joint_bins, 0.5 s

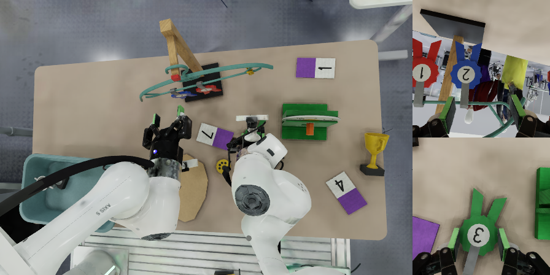R joints 38 3 -17 -143 -36 168 57, 517 -197 17, 44 1 -90, 0 -100 -2, 58. L joints -34 10 -8 -121 95 138 44, 581 38 143, 88 9 -46, -22 94 -24, 78. Camera 467 -210 860, 5 19 -98, 1 -98 -19

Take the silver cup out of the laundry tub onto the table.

128 112 131 129 142 111 113 51 137 95 132 98 101 151 139 229
